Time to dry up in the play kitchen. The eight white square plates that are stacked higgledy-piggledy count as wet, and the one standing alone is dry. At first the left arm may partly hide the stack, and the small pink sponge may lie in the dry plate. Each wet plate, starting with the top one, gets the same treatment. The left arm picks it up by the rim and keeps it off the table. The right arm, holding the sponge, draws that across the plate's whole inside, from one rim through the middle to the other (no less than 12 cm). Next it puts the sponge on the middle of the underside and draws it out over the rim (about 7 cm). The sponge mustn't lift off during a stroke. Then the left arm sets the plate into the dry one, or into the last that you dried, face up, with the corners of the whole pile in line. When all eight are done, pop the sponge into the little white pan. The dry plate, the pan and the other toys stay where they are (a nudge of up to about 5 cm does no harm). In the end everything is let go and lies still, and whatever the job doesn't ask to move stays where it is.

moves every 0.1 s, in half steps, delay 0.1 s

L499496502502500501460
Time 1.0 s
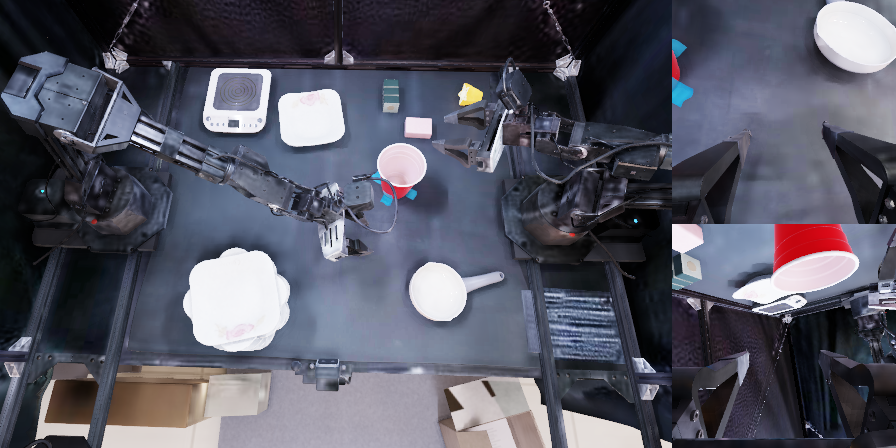C570 R545652353414538535457485411061 L515687311571570491507481402061

L499488504504500501460
L493462510509504507472
L491432516516506511491
L487390523519508514500
L481364530522512517500
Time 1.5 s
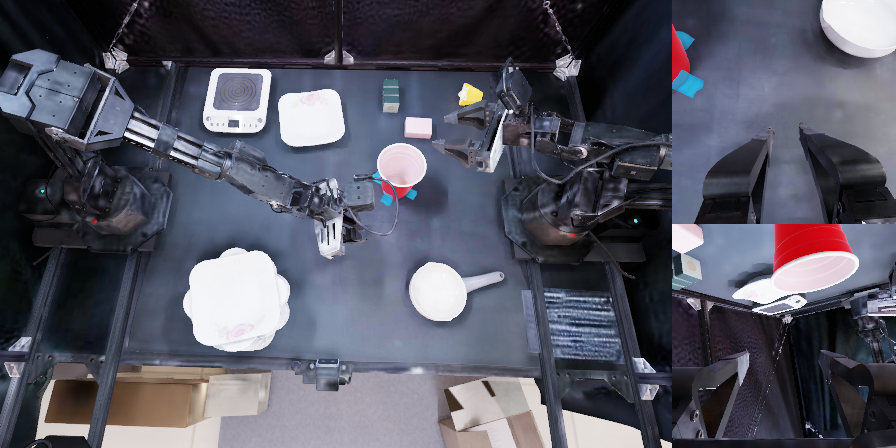C570 R545652353414538535457485411061 L512685313564577495505489401020

L472352534522514519500
L464348538519514520500
L456350537517516521500
L448348535514518523500
L441350531512522524500
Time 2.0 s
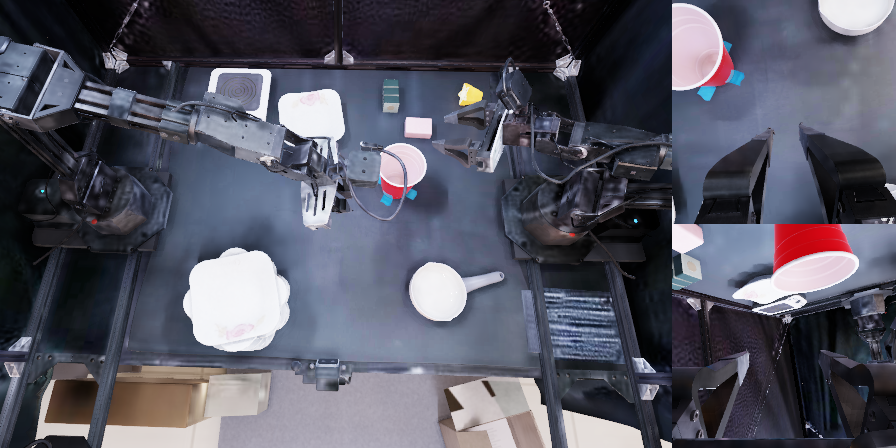C570 R545652353414538535457485411061 L504659319546589501491506401020

L437348530510526524500
L430350528506528523500
L423354528504528522500
L420362525503530520500
L421372523501532519500
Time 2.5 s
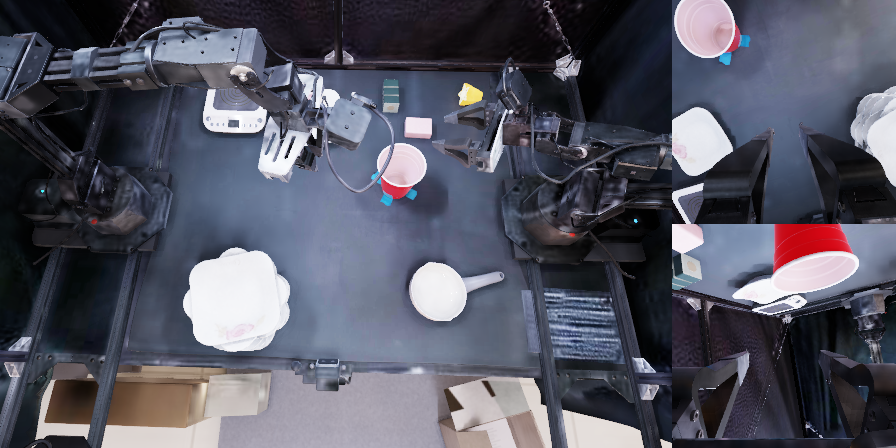C570 R545652353414538535457485411061 L489631325526597500467508406020

L439400518501524513500
L456430515500516508500
L479462509499508504500
L493482504
L499490504
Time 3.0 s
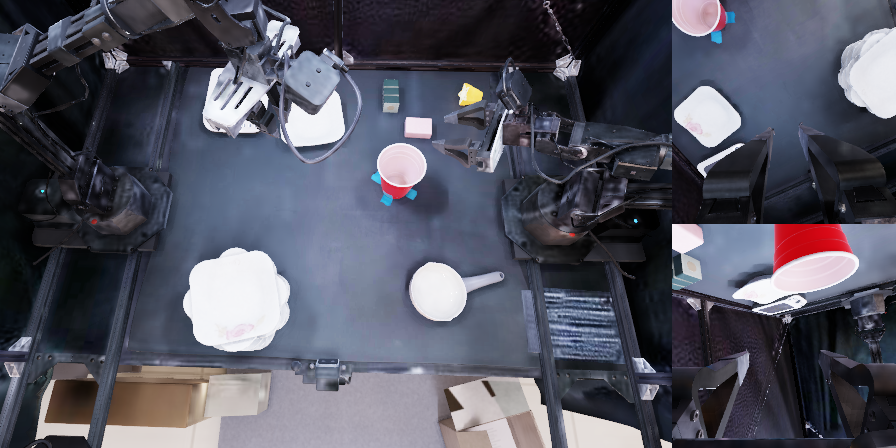C570 R545652353414538535457485411061 L478615328516599497453505412020

L501494502
L501494502
L501498502
hold
hold
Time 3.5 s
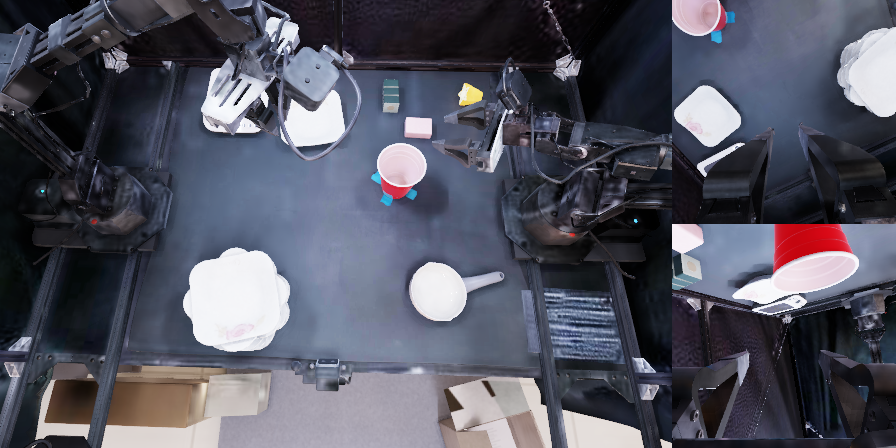C570 R545652353414538535457485411061 L478615328516599496453505412020

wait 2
R499502504501500496500
R500504508502502494500
R497522532507502477500
R493530552511504462500
R493542575511500447500
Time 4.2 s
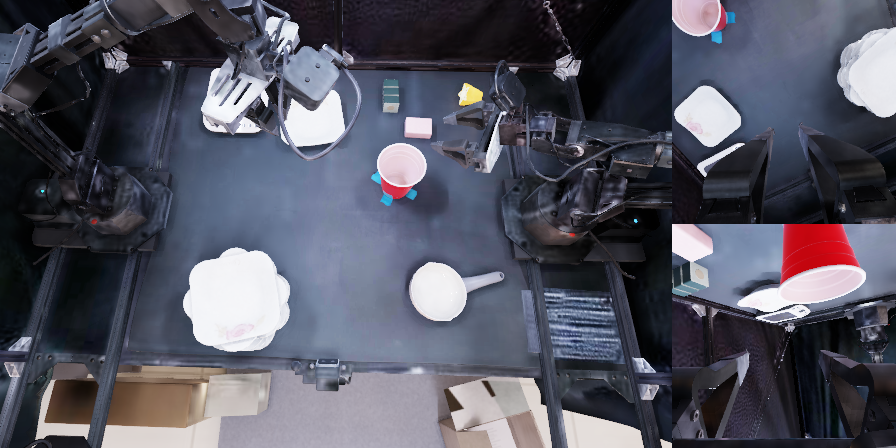C570 R545656355418545536455490411061 L478615328516599496453505412020

R495552584508496436500
R498562587497492437500
R500564581492486440500
R503568576486480448500
R503568571482474453500
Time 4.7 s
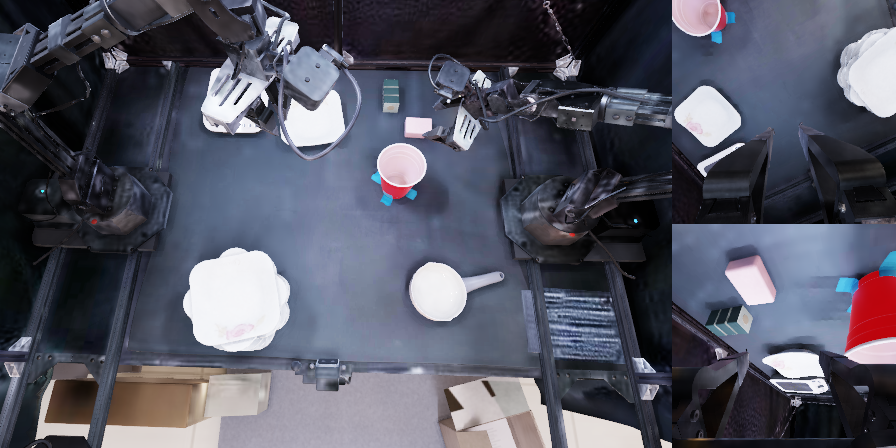C570 R546672372447578532465514407061 L478615328516599496453505412020

R502564565477470464500
R501562561473468471500
R501546548475476485500
R500532537479482492500
R497510524490490499500
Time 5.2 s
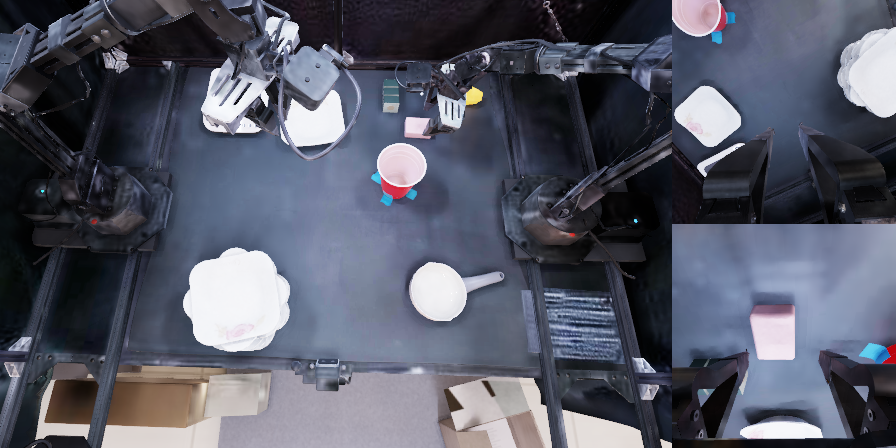C570 R548689383466594505490502400061 L478615328517599496453505412020

R495496517497494503500
R492486512
R494484513
R495482511
R495482511
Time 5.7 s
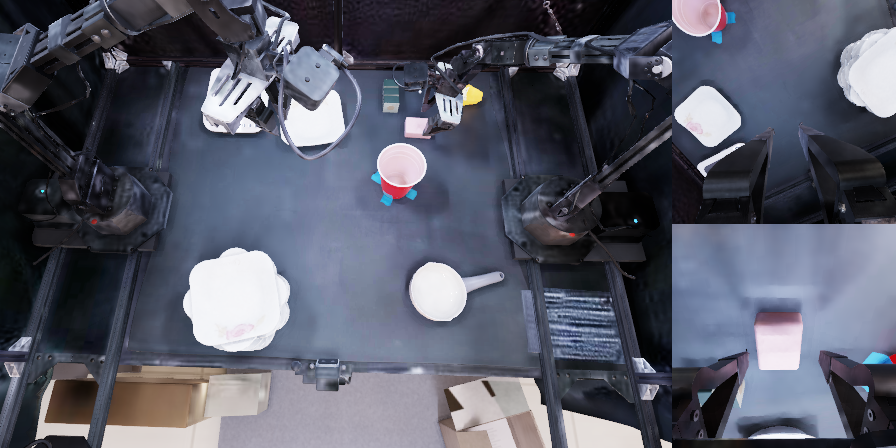C570 R548691384467594499494497400061 L478615328517599496453505412020

R495484509
R496488505
R497492503
R499496502
hold
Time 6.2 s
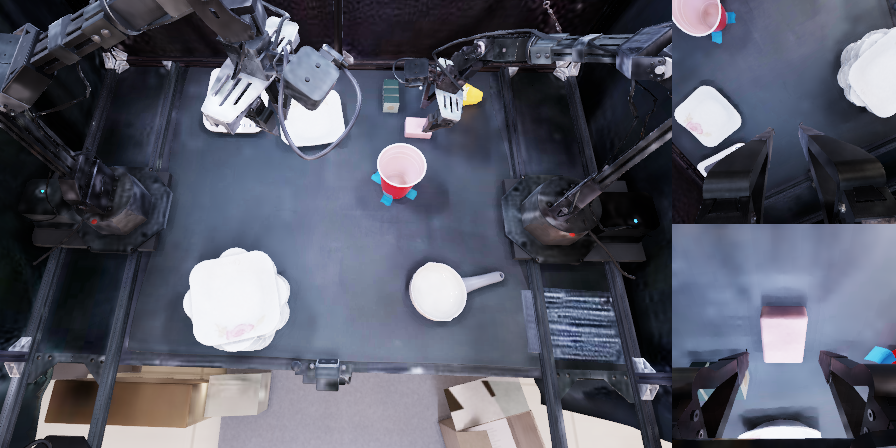C570 R547689385466594501494499400061 L478615328517599496453505412020

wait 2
R496514499
R494526500
R494526498
R500530494
R503532490
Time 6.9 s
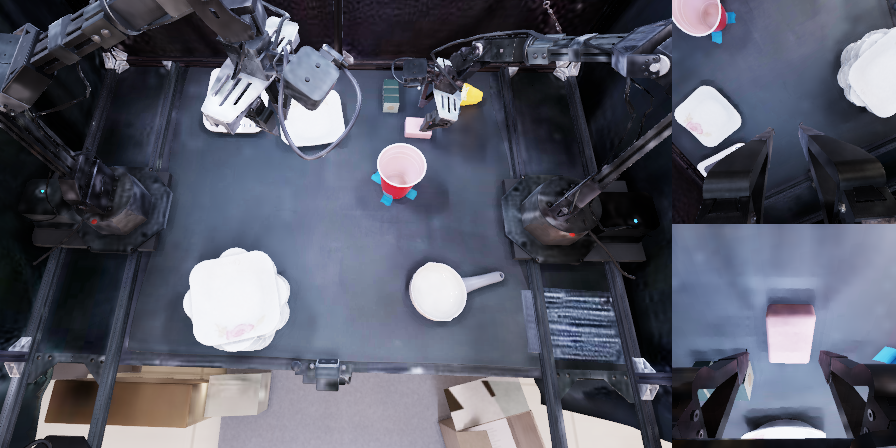C570 R546691387464593502494500400061 L478615328517599496453505412020

R503534488
R506532487
R506530485495500496500
R507532483495500496500
R507532483495500496500
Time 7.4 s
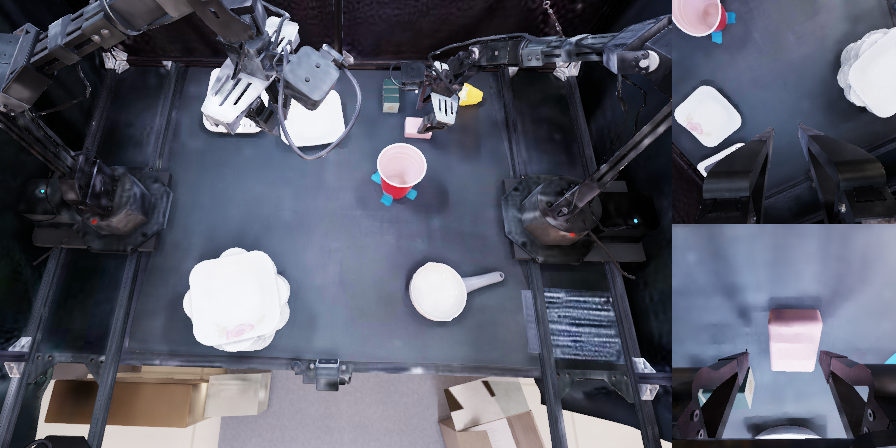C570 R546694388464593503494501400061 L478615328517599496453505412020

R506532485
R506526485
R506520485
R507518483
R507516483
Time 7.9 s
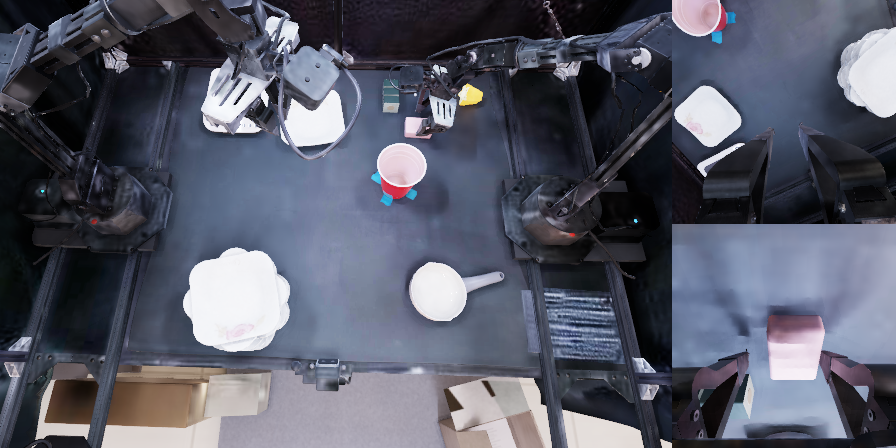C570 R546697388464593503493500400061 L478615328517599496453505412020

R504510487
R501506490
R500504494
R501504496
hold
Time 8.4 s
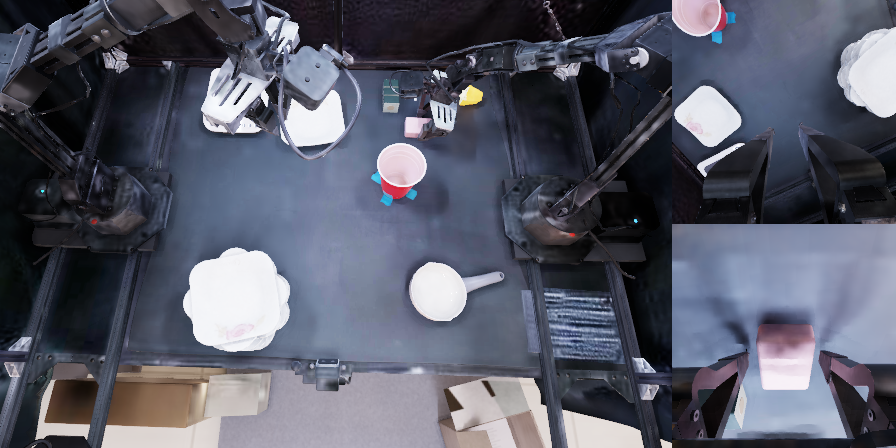C570 R547699386465594501494499400061 L478615328517599496453505412020

hold
hold
hold
R500498500500500500460
R501500498500500500460
R502500501500500500460
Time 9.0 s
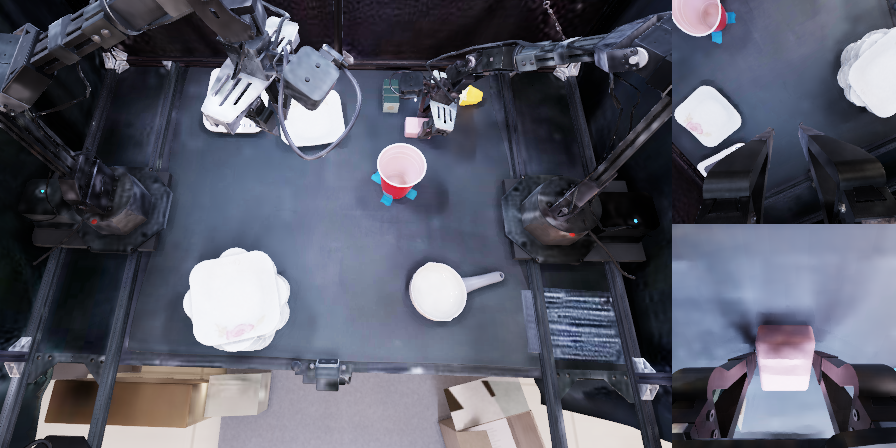C570 R547699386465594501494498400041 L478615328517599496453505412020

R500498500500500500466
R500498500500500500466
R500498500500500500466
R499494502
R498488501
R497466503
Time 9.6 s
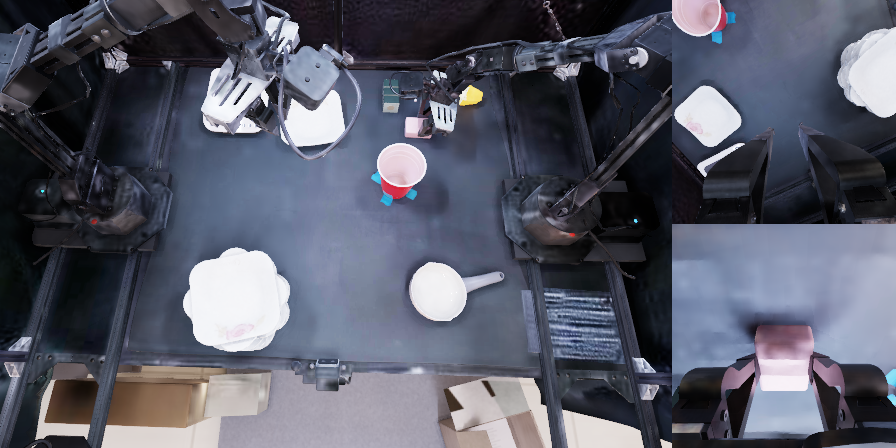C570 R547699386466594500494498400035 L478615328517599496453505412020

R495442505
R480412498504492501490
R471394492507486498490
R451382467511474491490
R438376447515464485490
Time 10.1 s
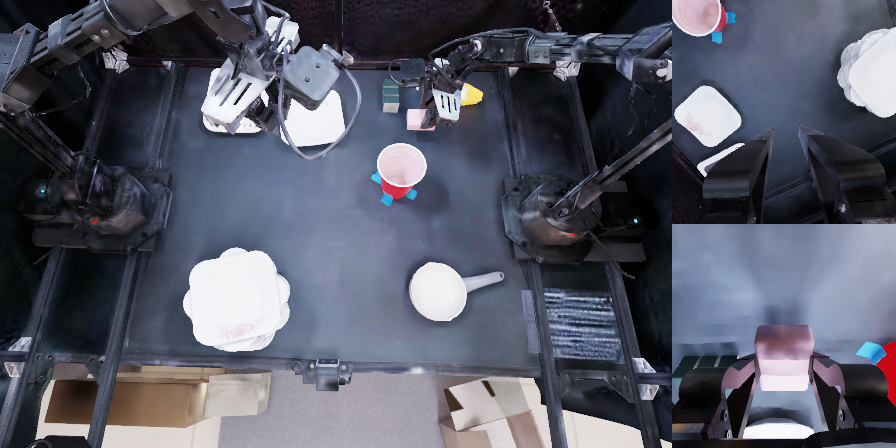C570 R545686383469595498498498400035 L478615328517599496453505412020

R437376430521462479490
R442378425526466476490
R452382428531476478490
R459384432533484480490
R468388437535492485490
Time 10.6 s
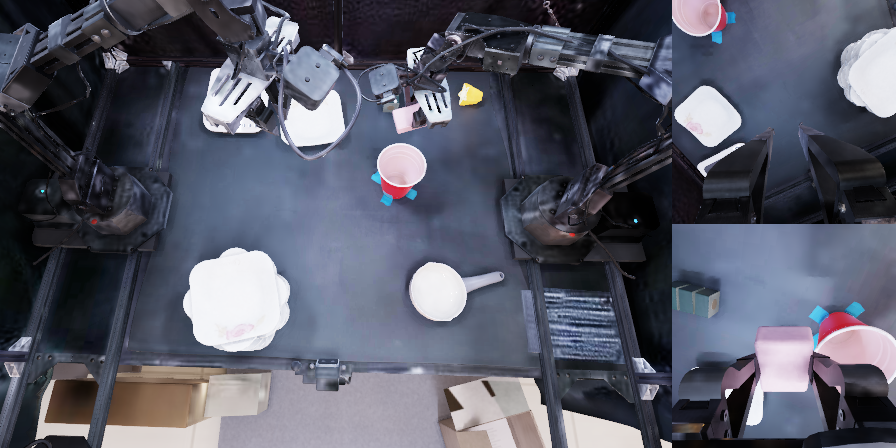C570 R534662366486599507522510403035 L478615328517599496453505412020

R474394438537498488490
R477402441539508494490
R480406440540512499490
R480412440540518505490
R478418440541520510490
